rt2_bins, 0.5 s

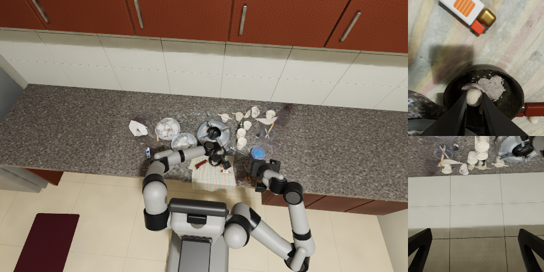R 278 -257 406, 79 1 -61, 2 100 4, 89. L 432 -76 41, -1 1 -100, -57 82 1, 15. Camera -149 -26 1298, 51 3 -86, 8 -100 1

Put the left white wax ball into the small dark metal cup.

0 128 128 128 128 128 128 2 128 127 123 128 128 129 176
